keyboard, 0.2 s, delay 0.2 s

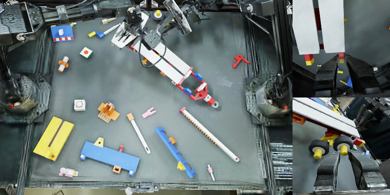R 53 888 598, -73 17 -66, -56 -69 46, 14. L -59 858 532, -3 100 -1, -59 -2 -81, 10. Camera 993, 0 93 35, 100 0 0

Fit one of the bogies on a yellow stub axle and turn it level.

R> a2 f4 w2 k5 l6 x14 L> x10
